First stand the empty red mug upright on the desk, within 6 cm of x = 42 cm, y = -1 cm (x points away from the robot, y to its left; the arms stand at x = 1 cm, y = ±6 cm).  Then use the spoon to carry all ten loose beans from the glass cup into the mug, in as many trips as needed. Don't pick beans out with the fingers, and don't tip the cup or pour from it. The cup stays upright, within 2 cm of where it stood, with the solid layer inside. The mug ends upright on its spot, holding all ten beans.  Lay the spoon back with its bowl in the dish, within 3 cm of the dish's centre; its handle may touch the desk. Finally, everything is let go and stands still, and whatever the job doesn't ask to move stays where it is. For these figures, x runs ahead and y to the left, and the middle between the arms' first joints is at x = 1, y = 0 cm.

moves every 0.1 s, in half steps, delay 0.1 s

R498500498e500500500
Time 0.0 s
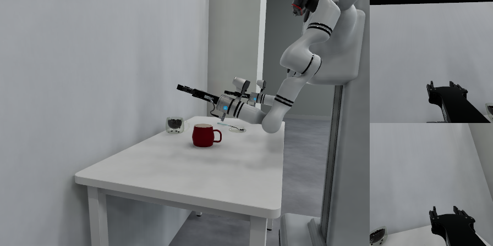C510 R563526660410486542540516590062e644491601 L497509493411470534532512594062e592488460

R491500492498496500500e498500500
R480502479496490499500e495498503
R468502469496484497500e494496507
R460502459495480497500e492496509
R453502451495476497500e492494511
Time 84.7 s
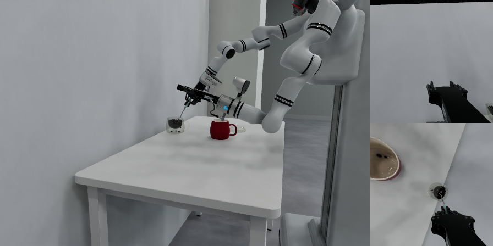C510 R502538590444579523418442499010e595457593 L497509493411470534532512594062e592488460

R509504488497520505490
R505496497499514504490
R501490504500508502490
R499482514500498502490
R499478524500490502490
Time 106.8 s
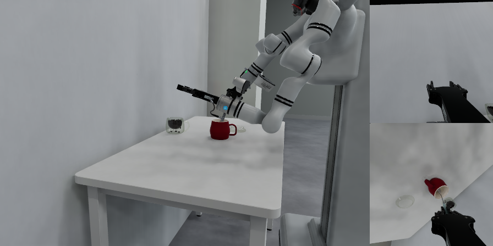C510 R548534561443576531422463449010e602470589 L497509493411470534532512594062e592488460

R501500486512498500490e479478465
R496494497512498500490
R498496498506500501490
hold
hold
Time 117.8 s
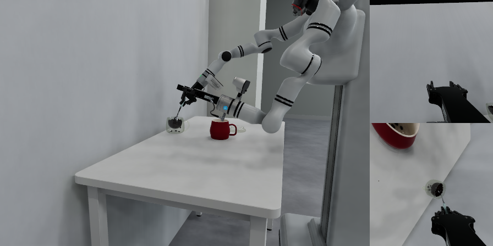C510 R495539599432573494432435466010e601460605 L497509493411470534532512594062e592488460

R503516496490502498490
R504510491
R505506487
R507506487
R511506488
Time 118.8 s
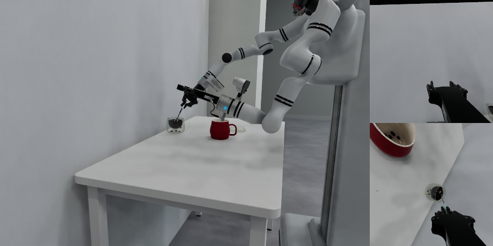C510 R497541595432573490431432474010e603462606 L497509493411470534532512594062e592488460

R511512508490508498490
R509512508488512498490
R509510506486512497490
R509510504486512497490
R511510504486514497490
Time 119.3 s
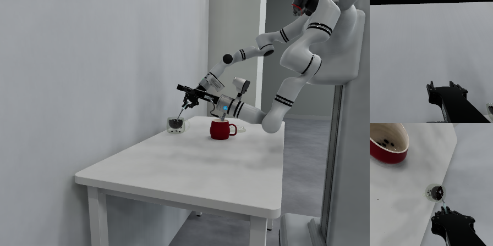C510 R498542597432573489428431489010e604463607 L497509493411470534532512594062e592488460

R509508504486512497490
R507506506489512496490
R509508506487516495490
R509506504487514495490
R511506506487514495490
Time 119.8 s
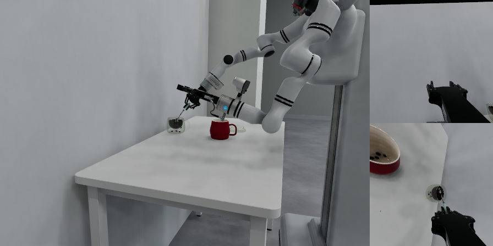C510 R500543597433573488426433505010e606464608 L497509493411470534532512594062e592488460

R509502508485516495490
R509500508485516495490
R506496511487514495490
R507494514489510496490
R508492520491506496490
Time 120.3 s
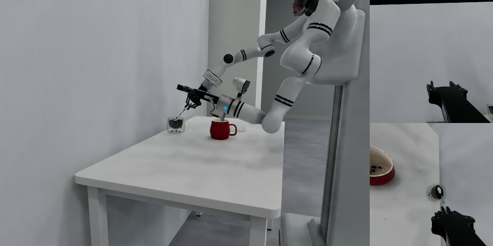C510 R502542599434574487425438525010e607463610 L497509493411470534532512594062e592488460

R510492522494502499490
R508494520496504499490
R509496514
R510496512
R511500515
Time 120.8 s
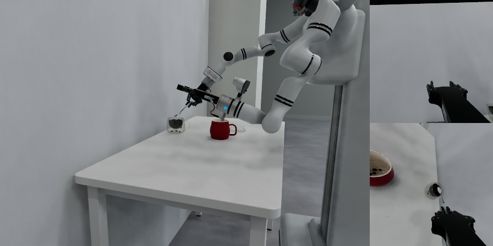C510 R503540603434574485426439528010e608463613 L497509493411470534532512594062e592488460

R509502514
R507500508
R507500506
R505502505
R505504505
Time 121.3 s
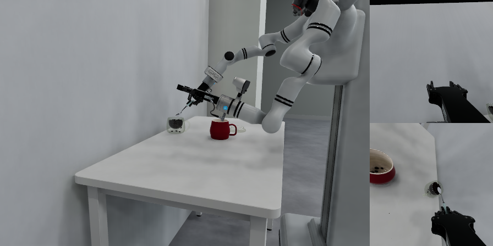C510 R504539605434574486426439528010e610463614 L497509493411470534532512594062e592488460

R504502501
R502502500
R502504500
R502504500
hold
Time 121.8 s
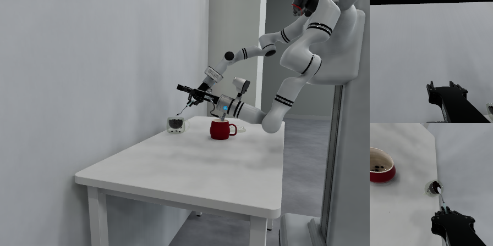C510 R505540605434574486426440528010e609462614 L497509493411470534532512594062e592488460

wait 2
R496498499502496498490
R492494498506494499490
R485488493512490500490
R483488492520482500490
R481486492524478501490
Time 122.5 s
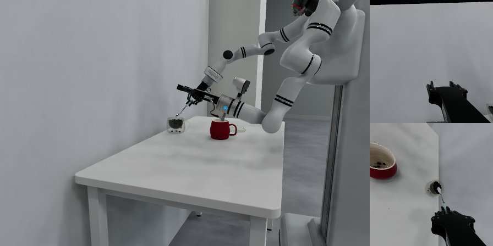C510 R503539605436576488423438516010e607460613 L497509493411470534532512594062e592488460

R480484490526476501490
R480486488528476504490
R482488486529476506490
R482492490527478506490
R480494496523480507490
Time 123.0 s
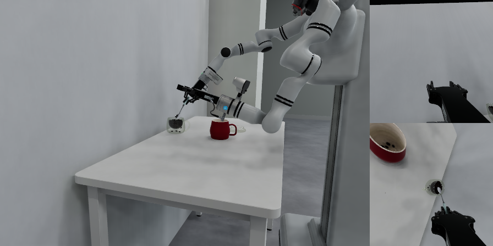C510 R498536603436577493425436483010e602458609 L497509493411470534532512594062e592488460

R479500504515484505490
R482506508509490504490
R484504507505500505490
R487504505503504507490
R490504508503502505490
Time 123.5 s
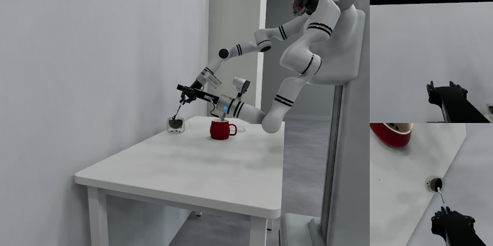C510 R494537605433574496430435472010e600458605 L497509493411470534532512594062e592488460

R494504507503502505490
R495498495500502502490
R500500490
R502500480499496496490
R504502472499494496490
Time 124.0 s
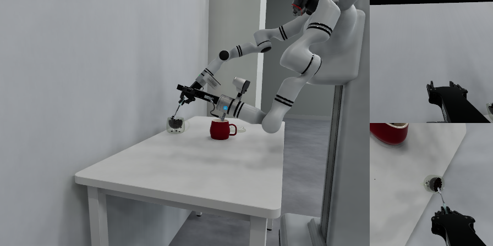C510 R494537603433574497430435471010e600459604 L497509493411470534532512594062e592488460

R503504474496498497490
R507508477
R506510483
R505508487
R504506493
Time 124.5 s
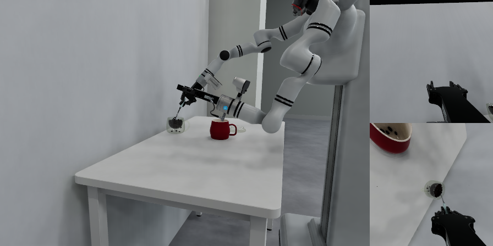C510 R495539598434575495429435472010e600459603 L497509493411470534532512594062e592488460

R501504494
R500506500
R500508502
R500508500
R502506498
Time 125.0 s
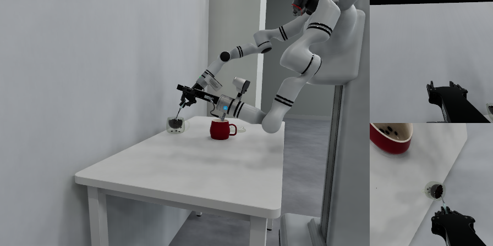C510 R495540597433574495429435471010e600460602 L497509493411470534532512594062e592488460

R504504493
R506504491
R506504491
R508504491
R509506494496502497490
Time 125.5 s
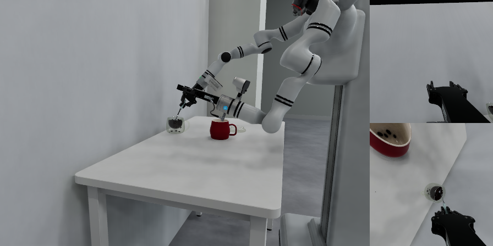C510 R495540594433574495430435472010e600460603 L497509493411470534532512594062e592488460

R508508500494502499490
R509508506492506500490
R509508508490508500490
R508508510488508500490
R508510510486510499490
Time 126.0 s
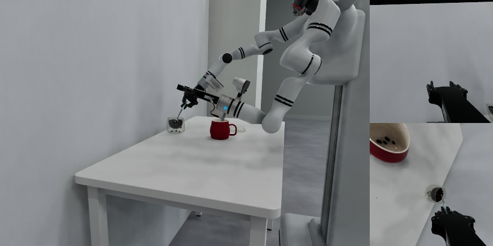C510 R497542594433574492428433480010e602462604 L497509493411470534532512594062e592488460

R508508510486512499490
R506508509486514499490
R507506508486514499490
R507506506486514497490
R507504506486514497490
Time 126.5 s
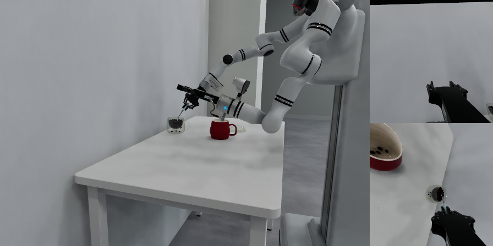C510 R499543595433574490426433498010e604463606 L497509493411470534532512594062e592488460

R507502508486516497490
R509502508484516497490
R509500508485514495490
R508498510485514495490
R506494511484516497490
